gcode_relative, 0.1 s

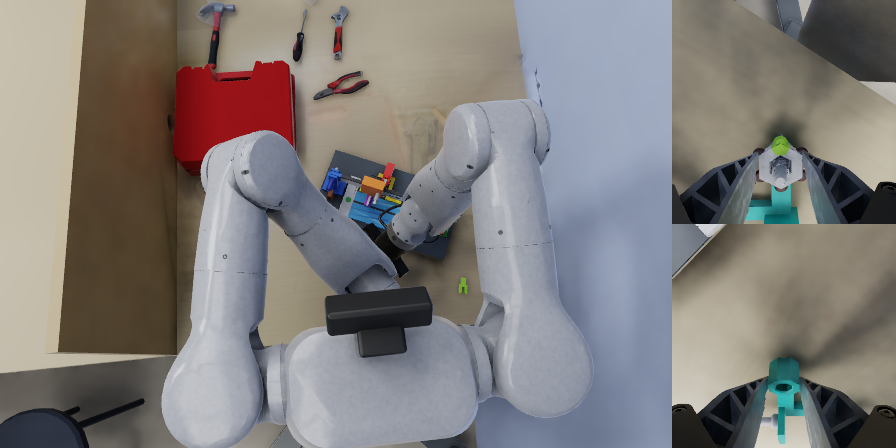R 226 -50 19, -27 46 -84, -87 -49 1, 20. L 148 -20 30, -1 0 -100, -51 86 0, 30. Camera 22 50 1057, 30 -3 -95, -10 -99 0

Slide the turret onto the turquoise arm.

T1 G91 G1 X0.0 Y0.0 Z0.0 A0.0 B0.0 C0.0 S0.0
T2 G91 G1 X0.5 Y-0.3 Z-0.8 A0.0 B0.0 C0.0 S0.0
